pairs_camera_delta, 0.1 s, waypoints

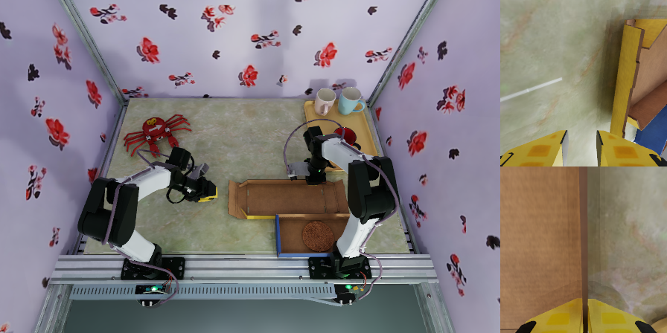R 230 53 1038, 0 50 86, -1 -86 50, 2. L -133 105 984, 68 38 62, 73 -37 -58, 19. Camera 949, 1 -51 -86

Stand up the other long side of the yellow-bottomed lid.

R: position x=-2 y=+7 z=-2 rotation rx=-0.9 ry=-1.1 rz=+0.3 grip=-2 | L: position x=+21 y=-33 z=-26 rotation rx=+7.2 ry=+3.4 rz=+11.1 grip=+7
